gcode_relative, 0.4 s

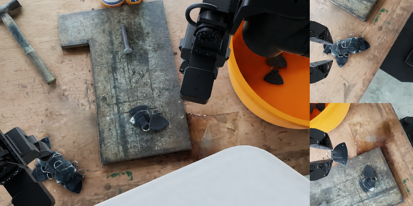R 406 -126 163, -1 -1 -100, 40 91 -1, 20. L 280 247 113, 0 1 -100, -51 86 1, 32. Camera 144 12 839, 30 -5 -95, -17 -99 0

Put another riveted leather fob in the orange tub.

T1 G91 G1 X-4.4 Y-104.2 Z33.9 A0.0 B0.0 C-0.1 S0.0
T2 G91 G1 X10.5 Y-32.1 Z-7.4 A0.0 B0.4 C5.6 S40.3
